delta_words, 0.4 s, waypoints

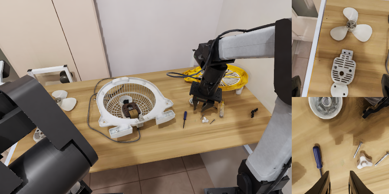R 179 480 446, -11 99 4, 94 12 -32, 24. L -386 341 353, -19 75 63, 95 -1 30, 97. Camera 538, -2 68 73, 100 4 0

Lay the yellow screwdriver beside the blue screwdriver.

R right 116 up 15 away 37 tipaway 4 cw 3 tipright 8 close 1 L right 0 open 1
